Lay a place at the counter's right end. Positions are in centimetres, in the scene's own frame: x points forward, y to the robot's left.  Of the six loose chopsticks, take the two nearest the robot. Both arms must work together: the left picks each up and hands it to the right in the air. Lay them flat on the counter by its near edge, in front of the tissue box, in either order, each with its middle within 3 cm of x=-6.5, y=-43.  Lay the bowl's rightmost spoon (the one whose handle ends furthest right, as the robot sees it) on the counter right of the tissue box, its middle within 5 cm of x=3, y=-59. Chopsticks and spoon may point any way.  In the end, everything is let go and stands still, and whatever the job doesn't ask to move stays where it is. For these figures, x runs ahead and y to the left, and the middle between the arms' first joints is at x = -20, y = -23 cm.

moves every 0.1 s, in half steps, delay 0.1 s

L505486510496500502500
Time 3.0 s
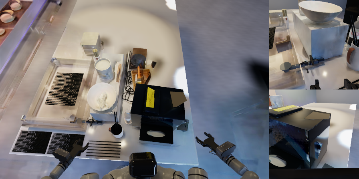C561 R614755304464559573590502543066e606732217 L408783297529558577593502464066e434742221

L509470521492500503500
L519442541483500507500
L524424556475498508500
L531406572473502512500
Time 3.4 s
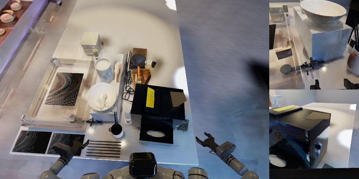C561 R614755304464559573590502543066e606732217 L412773304525567570594499467066e429740227

L529400574471500514500
L537398581473496516500e399432601
L544402585475488514500e410410620
L556416586481476513487
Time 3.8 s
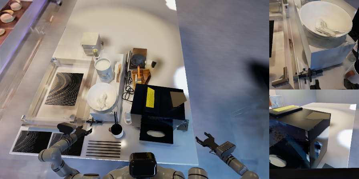C561 R614755304464559573590502543066e606732217 L421754319517582554597497474066e417730247

L568426591485466511487
L590450588491458507479
L598466589500450506486e561440630
L601482577502452502481e571448605
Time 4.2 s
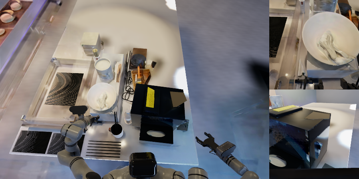C561 R614755304464559573590502543066e606732217 L434745334499587548600499504045e417718273

L589482572504454502487
L567488551502466502488
L552492534502480500494
L523496516500488500500e515478517
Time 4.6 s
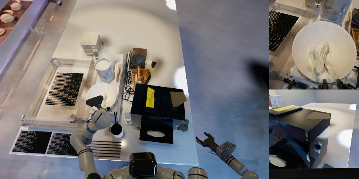C561 R614755304464559573590502543066e606732217 L450743347483587546594500535026e432710289

L512498505e496482506
L498496502
hold
hold
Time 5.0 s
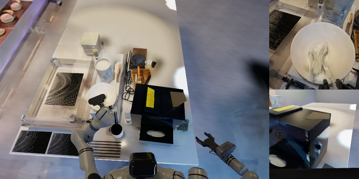C561 R614755304464559573590502543066e606732217 L451743348482587546593500536025e434708291

hold
L499514510500494500500
L497526522500488500500
L494540536500482500500
L493550546500476500500e514500505
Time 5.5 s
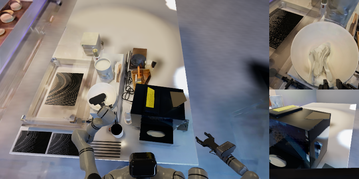C561 R614755304464559573590502543066e606732217 L450747351479587545591500542025e434708291

L495548538500484500500e508500503
L494538528502492500500
L491530519
L493528512
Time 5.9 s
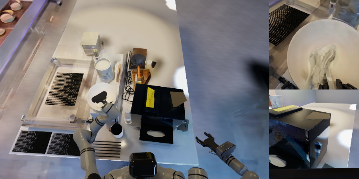C561 R614755304464559573590502543066e606732217 L449755358475587543586500551025e436709291

L495514508500502500474
L500506502498502500474
L500502500500500500486
L500502498500500500494
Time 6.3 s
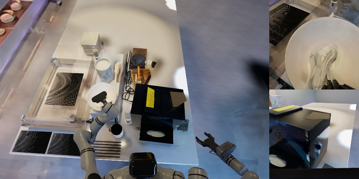C561 R614755304464559573590502543066e606732217 L448758360475587543586500551007e436710290

L500500498500500500494
L500500500500500500494
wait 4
R492502499500494498500 L507494492494500496494
R484504499498490498500 L511488487489500489494
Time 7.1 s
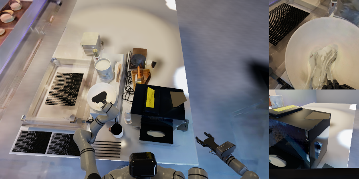C561 R614755304464559573590502543066e606731218 L448758359475587542586500551007e436710291

R468508496496480496500 L517480481481500483494
R458510493496472494500 L521476479479500481494
R444512492495464492500 L528462476479502481494
R436514492493458489500 L530450472479504483494
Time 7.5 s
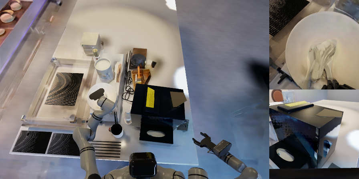C561 R605758302454563563581500559066e609731221 L452753354488595528586496552007e437702294

R432516491493454487500 L524418466490516497494
R434516492493454487500 L521398455499528510494e493430512
R430516491493454487500 L521426449505544510494e468456496
R428516491493454487500e530482534 L518460447508554507494
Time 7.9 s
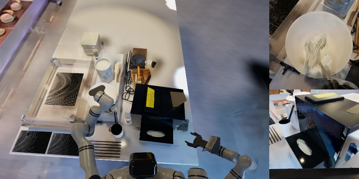C561 R593761300443569545560498580066e613729227 L457739347491596526593498538007e436694296

R420514493495454488500e527482538 L512490443506558502494
R416512494495456488500 L514502445506558500494
R404510495495458490500 L512510443508556499494e434516461
R400508495497460490500 L516510443508556499494e429510455
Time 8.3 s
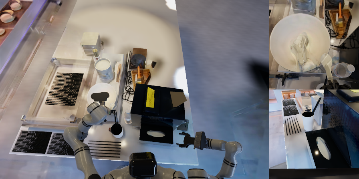C561 R576764298438575522532499595066e617727236 L462736336503594534600499496007e427696291

R398504495499466492495e500500562 L514516445510556497494
R398502497498472494495e494500564 L518520447510556495494
R400498501500478494495 L518532443509554491494
R398496503502482496500 L524538443511554487494e442548416
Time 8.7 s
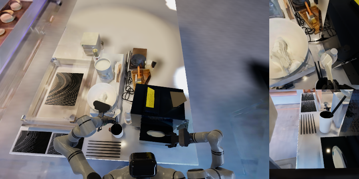C561 R555766297440579506511501599062e616728250 L466739325520591536589499454007e415702281

R394494501502484498500 L526550442511552485494e449562400
R394494501502488498500 L524552443511550483494
R394492503502488498494 L530560444509548479494
R394492503502488500494 L534566442510548475494
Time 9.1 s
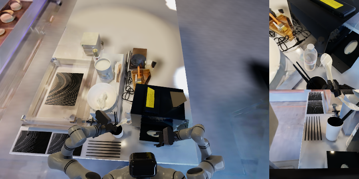C561 R532765297442581500501501600058e606730266 L473750312546583531558498419007e409717260

R394492503502488500494 L536570442510548473494
R394492501502490500500 L536570442510546473494
R408492500502490500500 L534562446508542474494
R422492499502492500500 L531556452506540476494
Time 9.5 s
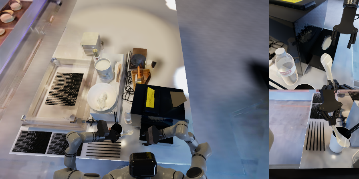C561 R514764297442582497495500600053e595731277 L478762302566573518528499404007e413730245

R444496498 L524540466505530484494
R460496497500496500500 L518526475503518490494
R480498499 L509510489502510494494
R492498499 L504502494
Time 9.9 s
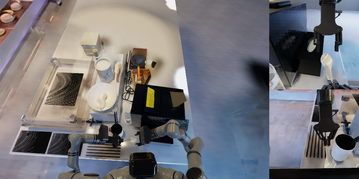C561 R504763297443582495492500600053e587730283 L482770295575565507509501400007e417734241

L502498500
hold
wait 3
R486518501
R474534502
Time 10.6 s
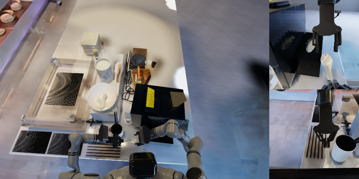C561 R503764297443582495492500600053e586730283 L483770295576565507508500400007e417734241

R468540500
R468538500
R480522501500500500460
R492506499500500500460e506496502
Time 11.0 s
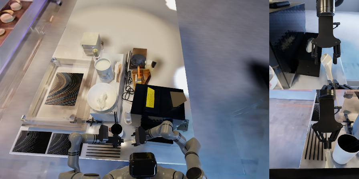C561 R498771297443582495492500600046e583733281 L483770295576565507508500400007e417734241

R498500500500500500460e510494505
R502500502502500500479
R502500504502500500482
R502500504500500500482
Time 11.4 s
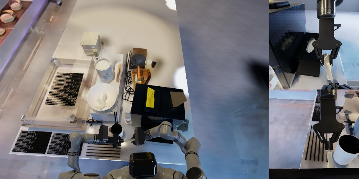C561 R497772297443582495492501600018e583732281 L483770296576565507508501400007e417734241

R502498504500500500482
R504498504
R504498504
R502500504
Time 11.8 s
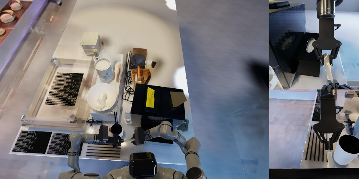C561 R497772297443582494492501600018e583732281 L483770296576565507508501400007e417734241

hold
R502500504
R502500504
R502500504
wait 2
L500502498500500500519
L500502498500500500519
L500500498500500500515
R498498496
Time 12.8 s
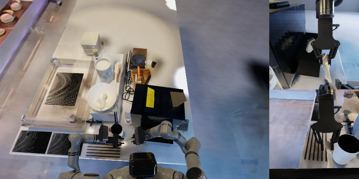C561 R497772298443582495492500600018e584732281 L483770295576565507508500400023e417734241

R500498496
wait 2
R518500497500504500490 L486494501
R538500497500508500490 L474488500
R574504497500514500490 L448482494
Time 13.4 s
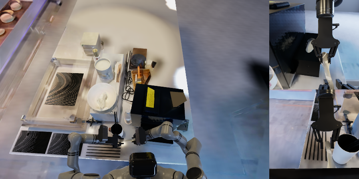C561 R499771297443582496493500600018e586733279 L481769295576565507508501400024e416733241

R602504497500518500490 L429476487500500502500
R627508497498524498490 L412502470499502512500
R637508495498526498490 L407528454499506518500
R641510494498526498490 L404544443497506520500
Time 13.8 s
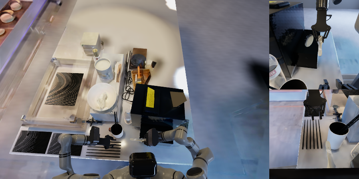C561 R520771297442581505507499600018e601734266 L467768291573568506506502400024e411728238

R641508492498528500490 L404548443497504520500
R641506492498528500490 L410554444497504522495
R639508489496528500490 L414556444499504522495
R639508491496528500490 L431570455499504518495
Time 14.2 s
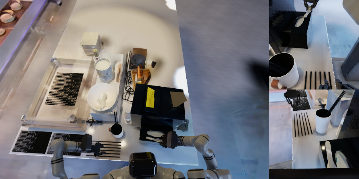C561 R552772297444582516527499596018e615729241 L446779278561579502500502400020e408724229

R637506491498528500490 L444582464497504516500e504498474
R637506491498528500490 L469588482499502514500e511510489
R635506491498528500490 L482592493499502512500
R633514491498528500490 L498588498499502508500
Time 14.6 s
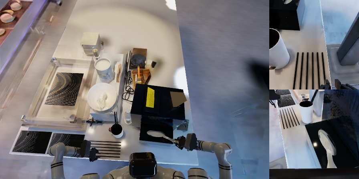C561 R580773296449582527545499589018e619723226 L438797273553585499497500400018e409725225

R631522491496528500490 L502582502500500506500
R611556492496524502490 L502560504502500504500
R591586494500518502490 L502542504
R548616495498512502490 L502522504
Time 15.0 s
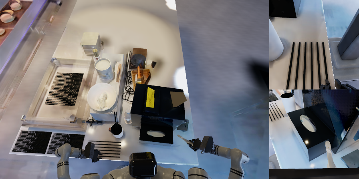C561 R602781295454582533557499582018e618721221 L438809273550587499497500400018e412729226

R514630499498506502490 L502508502
R492618503
R492602503
R492568503
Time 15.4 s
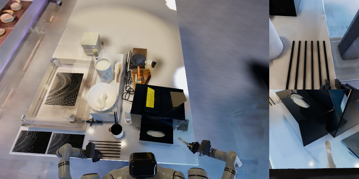C561 R607805294455582534560500580018e614728224 L438811273550587499497500400018e413730226

R492546501
R494522504
R494508502
R496502502
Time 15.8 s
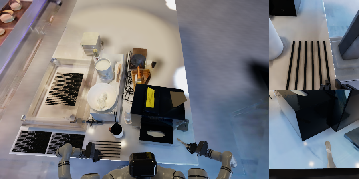C561 R607813295455582535561500580018e612731227 L438811273550587499497501400018e413730226

R496502500
R496502502
R496502502
R496500500
hold
R496502500
R496502500
R496502500
R496502500
R496502500
R496500500
R496500500
hold
R496502502
R496502502
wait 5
R500500500500500500526 L500504500
R500500500500500500526 L500508500
R500500500500500500522 L500510500500502502500
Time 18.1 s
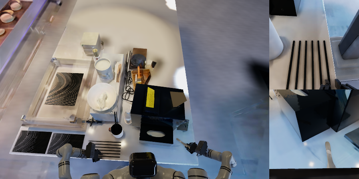C561 R606813295454582535560500580030e612731227 L438812273550587499497501400018e413730227

R500500500500500500505 L500506500
L500506502
L500508502
L500510500
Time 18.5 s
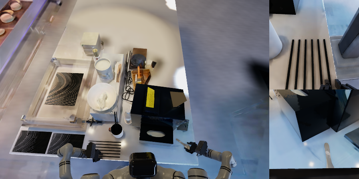C561 R606813295454582535560500580043e612731227 L438813273549587499496501400018e413730227

L500508500
L500508500
L500508500
L500510500
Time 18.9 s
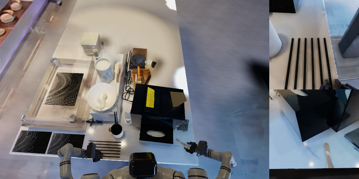C561 R606813295454582535560500580043e612731227 L438815273549587499496501400018e414731228

L500500500
hold
L500500500
hold
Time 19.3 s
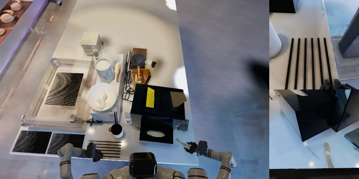C561 R606813295454582535560500580043e612731227 L438815274549587499496501400017e414731228

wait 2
R500482500 L500502498500500500492
R500462500 L500506500500500500492
R502426498 L500506500500500500485
R506400496 L498506500500500500490
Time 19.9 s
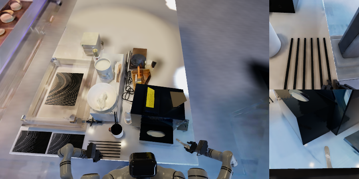C561 R605808295454582535561501580043e613729226 L438816273549587498496501400007e414731228

R498380496500494498500 L498504502
R488372493500492498500 L498504502
R448390494502476500495 L498492502
R414414490500462500495 L498482502
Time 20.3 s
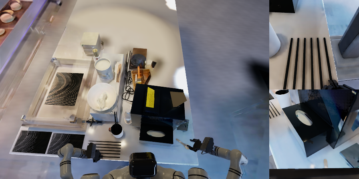C561 R600782295451581532555500584042e618723224 L438816273549587498496501400004e414731228

R384448492502450502492 L498460502
R374474493502446502494 L498444500
R368486495502450504492 L500426500
R366486497504454504495 L502414498
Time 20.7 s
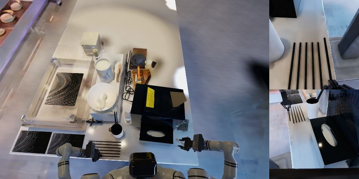C561 R575774293441580513523501597032e620723233 L439805274549587499496501400004e412728226

R364490497502464502495 L520414507
R366492499502474502500 L535418514500498500497
R364494501504484502500 L558432526
R364494501504490500500 L568446533500498500497
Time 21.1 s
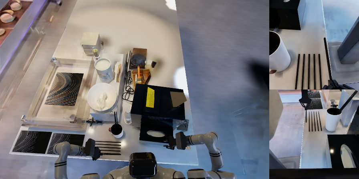C561 R548773292439579502505502600028e615729247 L445789277549587500499500400003e409726228

R362494499504490500500 L580458537500498498497
R364494501504490500500 L584466538502498498497
R362492501504492502500 L586470538502498498497
R360492500504492502500e401528573 L584472538502498500497
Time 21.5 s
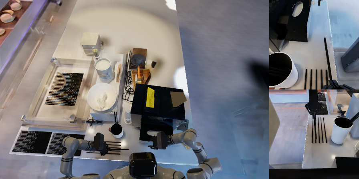C561 R521773292439579499500501600028e602735261 L462781284550587501503499400003e411728237

R368492499502492502500e401518565 L570476533502498500497
R378492498502492502500 L558480528
R412494498 L541488519500498500497
R438494498 L531490514
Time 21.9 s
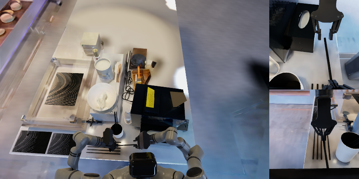C561 R499772292439579497496500600028e587738272 L473778289550587502505500400003e414731245

R472498500e492486524 L514494507
R490498501e507486519 L504498502
R506502506
R504502504
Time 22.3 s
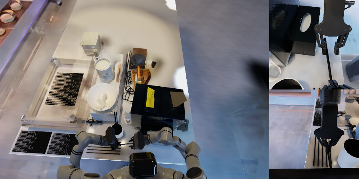C561 R493772291438578497495500600028e584737275 L476777291550587502505500400003e415731248

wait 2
R496512502
R490522503
R486526503e506496504
R484524501e509492509
